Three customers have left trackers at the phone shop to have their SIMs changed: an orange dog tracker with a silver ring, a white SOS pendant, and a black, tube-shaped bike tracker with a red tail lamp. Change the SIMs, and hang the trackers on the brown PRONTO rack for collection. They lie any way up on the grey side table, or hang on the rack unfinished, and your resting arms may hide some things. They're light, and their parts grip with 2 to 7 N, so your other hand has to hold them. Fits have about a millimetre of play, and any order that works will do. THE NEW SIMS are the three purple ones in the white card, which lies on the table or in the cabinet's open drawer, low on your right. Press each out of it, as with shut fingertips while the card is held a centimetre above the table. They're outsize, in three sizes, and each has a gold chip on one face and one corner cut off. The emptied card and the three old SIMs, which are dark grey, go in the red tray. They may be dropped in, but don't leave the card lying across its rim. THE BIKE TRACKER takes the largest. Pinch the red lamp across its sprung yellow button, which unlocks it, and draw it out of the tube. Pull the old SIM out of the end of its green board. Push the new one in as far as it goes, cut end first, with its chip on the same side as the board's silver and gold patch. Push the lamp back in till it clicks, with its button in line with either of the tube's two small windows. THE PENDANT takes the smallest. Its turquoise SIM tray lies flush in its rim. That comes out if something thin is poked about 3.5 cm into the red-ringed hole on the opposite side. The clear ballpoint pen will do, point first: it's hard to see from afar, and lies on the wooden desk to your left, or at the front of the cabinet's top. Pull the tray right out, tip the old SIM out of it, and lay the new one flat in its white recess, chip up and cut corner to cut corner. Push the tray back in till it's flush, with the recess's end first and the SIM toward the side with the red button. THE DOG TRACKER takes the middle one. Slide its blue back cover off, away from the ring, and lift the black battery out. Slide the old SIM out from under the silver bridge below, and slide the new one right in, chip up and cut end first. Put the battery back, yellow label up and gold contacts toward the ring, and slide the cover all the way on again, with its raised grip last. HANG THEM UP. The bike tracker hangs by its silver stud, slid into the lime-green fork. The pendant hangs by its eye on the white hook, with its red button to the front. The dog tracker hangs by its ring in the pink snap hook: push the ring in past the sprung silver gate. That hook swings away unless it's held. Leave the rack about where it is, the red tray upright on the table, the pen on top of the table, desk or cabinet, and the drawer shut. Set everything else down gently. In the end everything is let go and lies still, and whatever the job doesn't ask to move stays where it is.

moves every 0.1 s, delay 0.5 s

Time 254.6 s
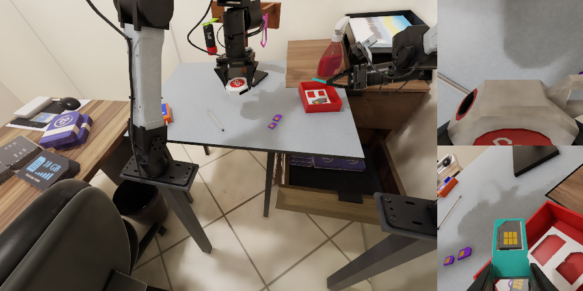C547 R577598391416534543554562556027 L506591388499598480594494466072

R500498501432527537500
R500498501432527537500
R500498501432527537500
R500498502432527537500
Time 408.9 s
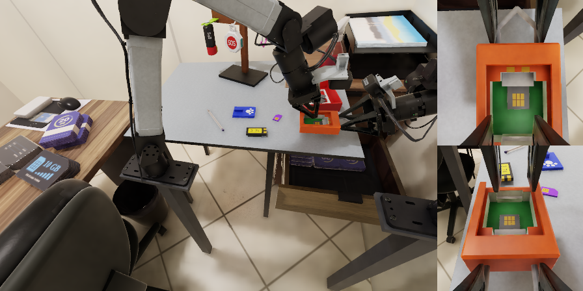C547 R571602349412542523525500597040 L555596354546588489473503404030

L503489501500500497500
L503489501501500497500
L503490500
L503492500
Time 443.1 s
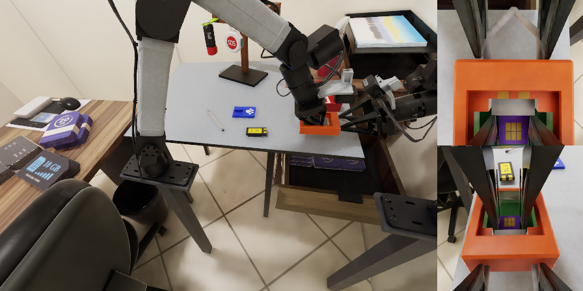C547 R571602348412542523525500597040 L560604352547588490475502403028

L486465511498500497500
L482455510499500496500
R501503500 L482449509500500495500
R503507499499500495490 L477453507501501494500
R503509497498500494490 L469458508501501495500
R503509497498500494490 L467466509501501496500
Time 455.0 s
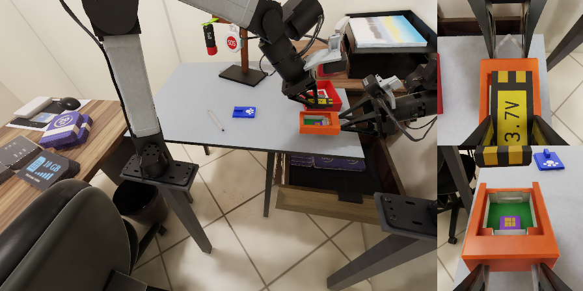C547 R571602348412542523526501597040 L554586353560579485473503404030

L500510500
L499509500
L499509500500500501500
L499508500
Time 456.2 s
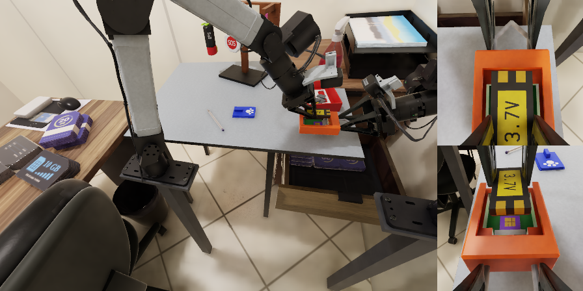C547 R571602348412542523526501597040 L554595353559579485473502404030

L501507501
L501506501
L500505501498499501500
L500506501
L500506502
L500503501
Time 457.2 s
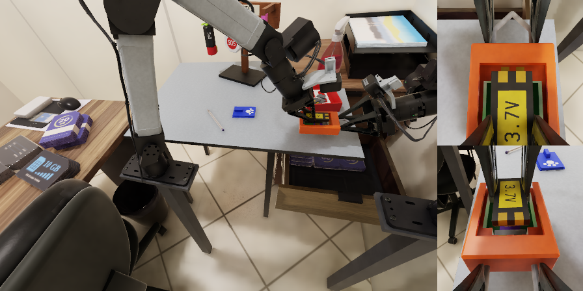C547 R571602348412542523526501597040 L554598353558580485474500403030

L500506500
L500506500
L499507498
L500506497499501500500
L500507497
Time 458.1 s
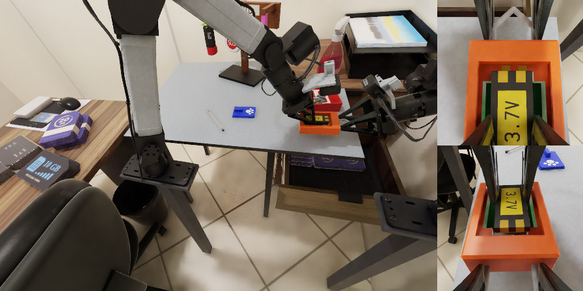C547 R571602348412543523526501597040 L555600353558580485474500403030

R499498500 L499504498
L499504499
L499501499
hold
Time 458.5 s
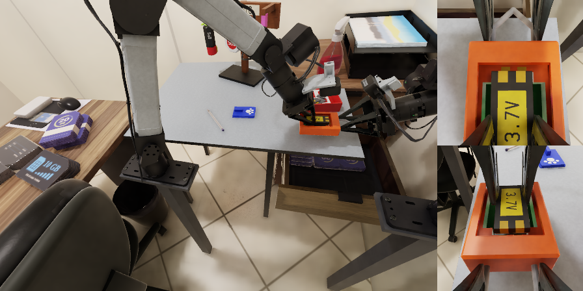C547 R571602348413543523526501597040 L555601353559579484474500403030

hold
L500499499500500500514
L500499500500500500506
hold
hold
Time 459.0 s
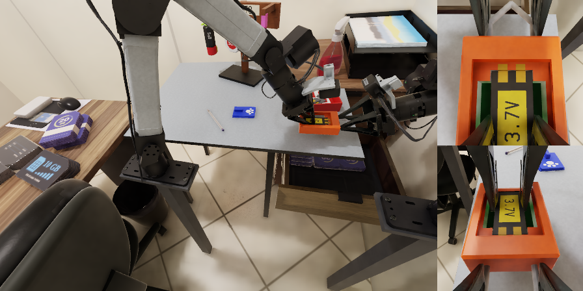C547 R571602348412542523526501597040 L555602353558580484474499404030

hold
hold
hold
hold
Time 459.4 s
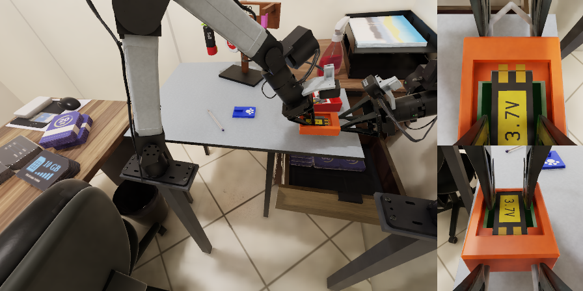C547 R571602348412543523526501597040 L555602352558580483474499404036

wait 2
L498476510502499497500
L496453520503498494500
L492441521504499493500
L493435522505500489500
L487454523504500488500
L479476525502500489500
L469496524500501491500
L473503517500502493500
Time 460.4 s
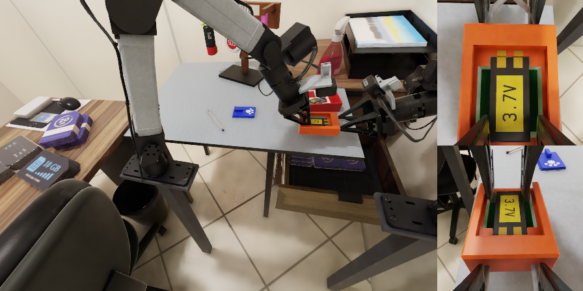C547 R570602348412542522525502597040 L551599353555582483475497403035

L475498517501503492495
L475493520501503489495
L470492525502502488500
L476492519502502490500
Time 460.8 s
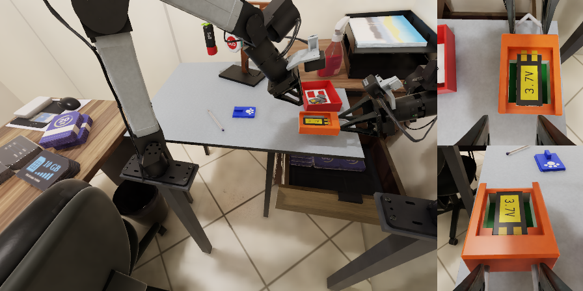C547 R570602348412542523525502597040 L545588361562578487478501403035

L477495516501503491500
L474498517500503490500
L468502521498503491500
L476500515499503492500
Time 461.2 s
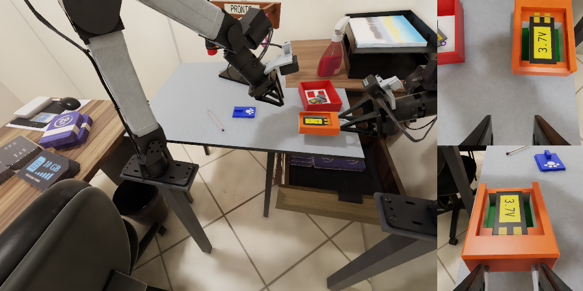C547 R570602348412542523525502597040 L534592367565575486479500402031

L479496518501504490500
L477496521502504489500
L472496528502503489500
L480494523503504490500
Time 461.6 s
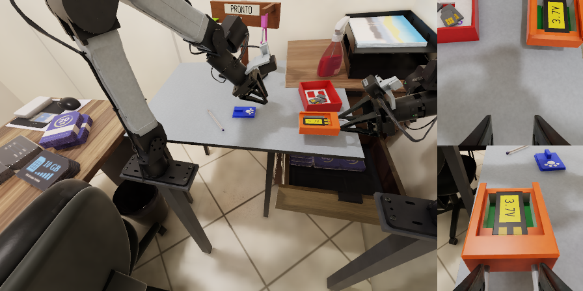C547 R570602348412542522525502597040 L524594374569571486481499402031

L481492525504504488500
L479491528505503487500
L473494532505502487500
L480493527506503489500
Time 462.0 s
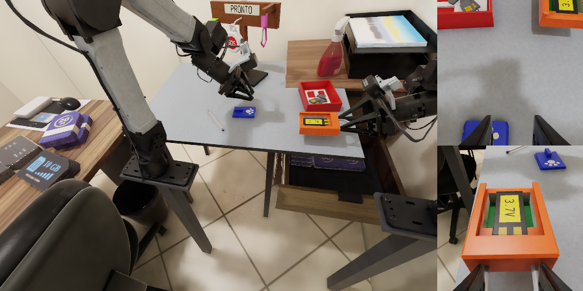C547 R570602348412542522525502597040 L515594381573567485482498402031

L490503519507504490500
L497511513507503491500
L497517509504502493500
L496518505502501494500
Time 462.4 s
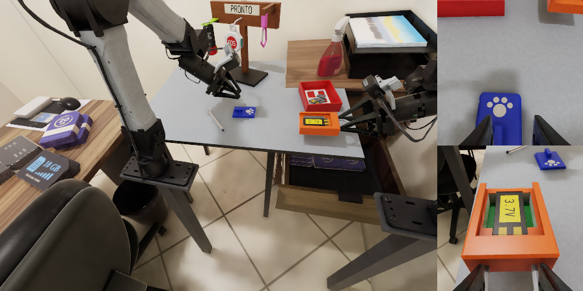C547 R570602348412542522525502597040 L505595387577561484483496402031

L496516502501500495500
L497513502501500495500
L497508502500499496500
L500504500500500496500
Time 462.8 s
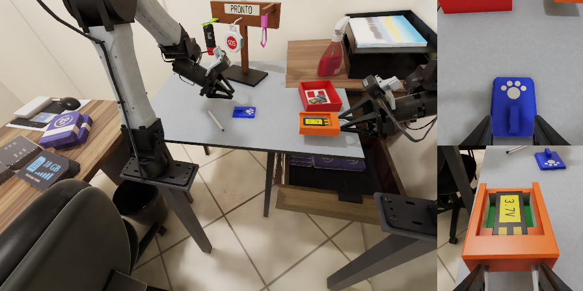C547 R571602348412542522525502597040 L501600393581557485481501402031

L503501498499501497500
L505499497499501497500
L507499496498501497500
L507499495498502497500
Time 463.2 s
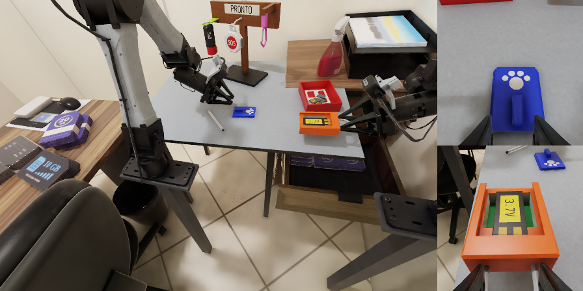C547 R571602348412542523525501597040 L500604393582556484480501402031

L507499496498501497500
L505499497498501497500
L504499498498500498500
L503499499
L503499499
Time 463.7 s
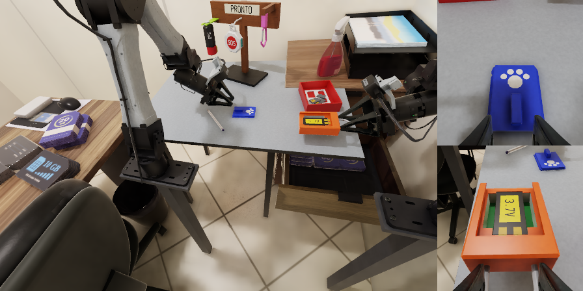C547 R571602348412542523525501597040 L501605392582555484480501402031

L503499499
L503499499
L502499500
hold
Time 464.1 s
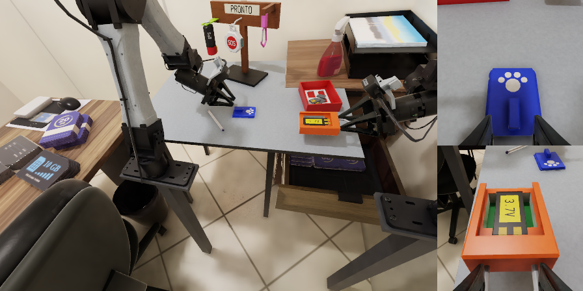C547 R571602348412542523525501597040 L501605392582555483479501402031

hold
hold
hold
L502503500
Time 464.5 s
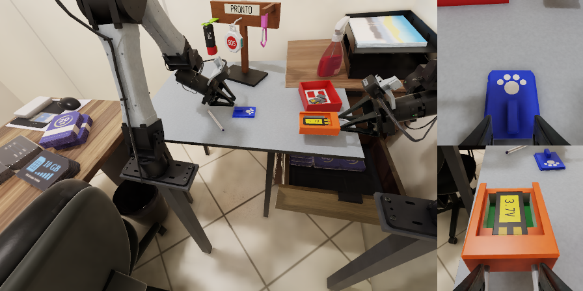C547 R571602348412542523525501597040 L502605391582554482479500402031

L503505499501500500500
L504508496
L504509495499499500500
L502507496
L500504496
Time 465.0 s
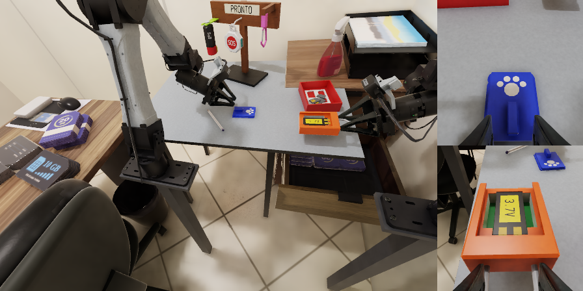C547 R571602348412542523525501597040 L502605391583553482479500402031

L498503498499499502500
L499503498
L499502498
L499502498
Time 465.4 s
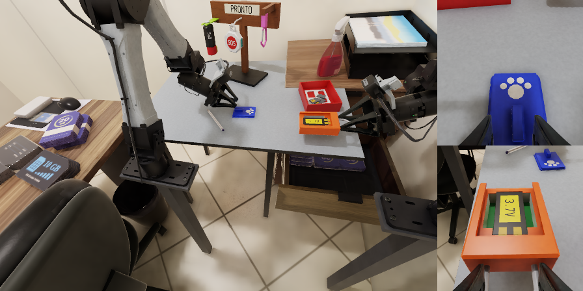C547 R571602348412542523525501597040 L504607391583553484479503402031

L498502499
L498502500
L498501500
hold
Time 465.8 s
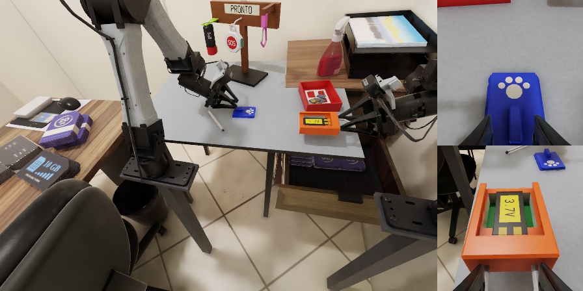C547 R571602348412542523525501597040 L504607391583553484480501402031

hold
hold
hold
hold
hold
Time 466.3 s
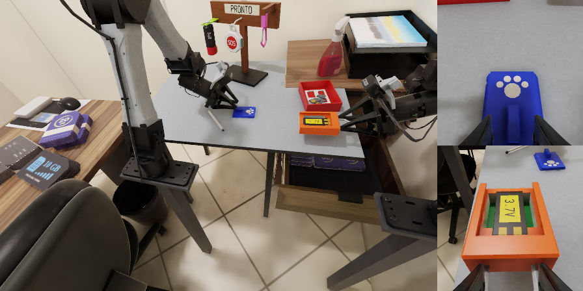C547 R571602348412542523525501597040 L504608391583554483480501402031

L503502501
L506505502501501499500
L508508502
L507510500
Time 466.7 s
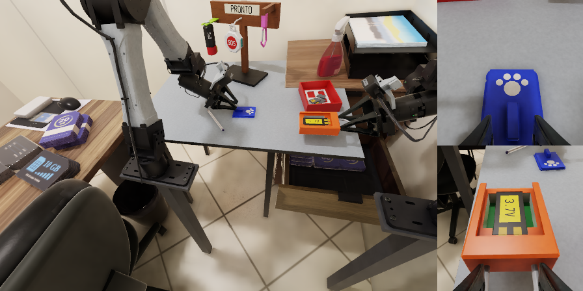C547 R571602348412542523525501597040 L504608391582554484480501402031

L506512498497500500500
L505513497496500500500
L505513495495500500500
L504511495495500501500
L503508496496500501500
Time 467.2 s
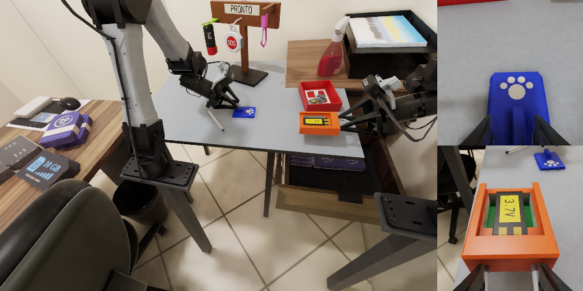C547 R571602348412542523525501597040 L505609391583554485479504402031

L502506497496500500500
L501506497497500500500
L501506498
L501506498
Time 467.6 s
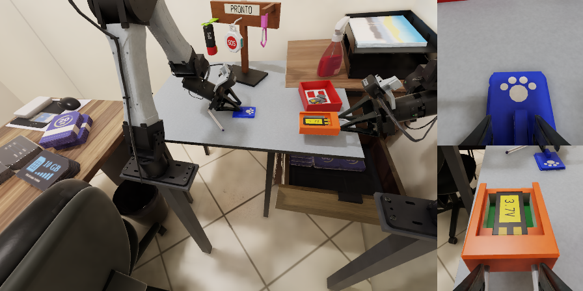C547 R571602348412542523525501597040 L507611391583554484479503402031

L501504498
hold
hold
hold
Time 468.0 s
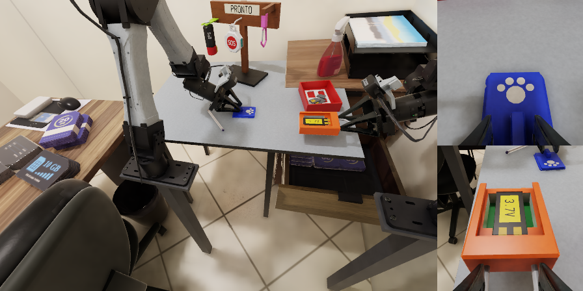C547 R571602348412542523525501597040 L507612391583554483479502402031

L500500500499500500492
L500500500499500500492
L500499500500500500484
L501499501500500500486
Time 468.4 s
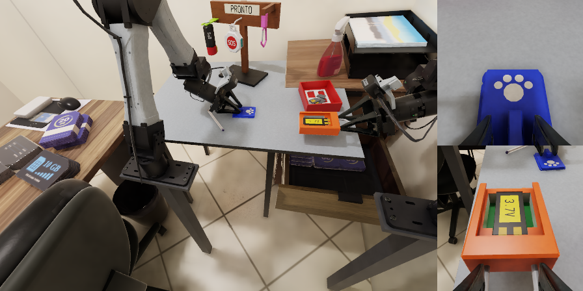C547 R571602348412542523525501597040 L507613390582554482479500402031

L500499501500500500489
L500499501500500500492
L500499501500500500495
L500499501501500500495
hold
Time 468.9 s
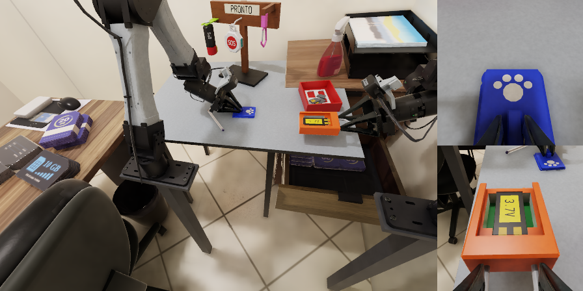C547 R571602348412542523525501597040 L507613390582554482479500402013

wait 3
L503476507503500499492
L505453512506500498492
L507440513508500497492
L508438511510500496492
L510461490505500497492
L513479474502501498492
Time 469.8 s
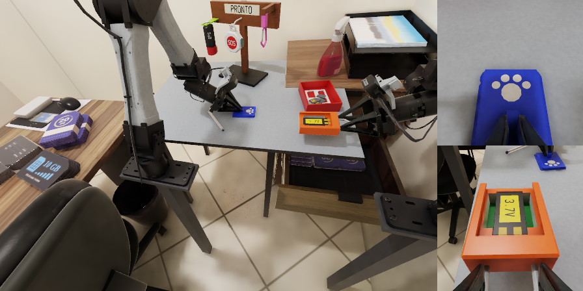C547 R571602348412542523525501597040 L507613390582554481479499402009

L514492460498501499492
L509497468496500500492
L510495471496499500492
L514493471
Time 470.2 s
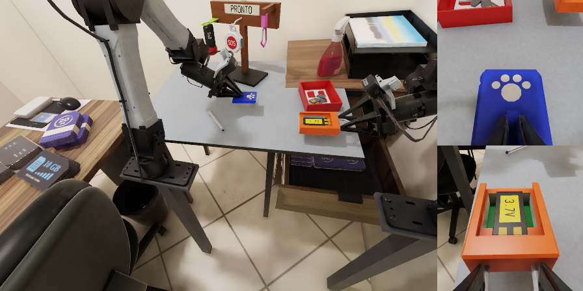C547 R571602348412542523525501597040 L509598391583553483478504402009

L516491464498499500492
L517493463497499500492
L517496465496498500492
L517499467496497501492
